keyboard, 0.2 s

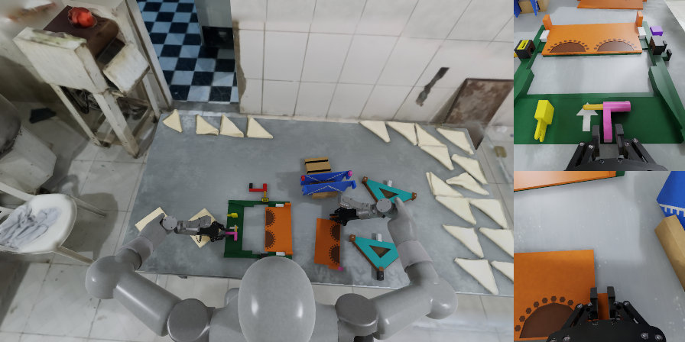R 355 1202 424, -67 73 12, 17 -1 99, 12. L -141 1207 351, 89 46 2, 3 0 -100, 20. Camera 1227, 0 87 49, 100 0 0

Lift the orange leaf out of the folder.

R> d1 z12
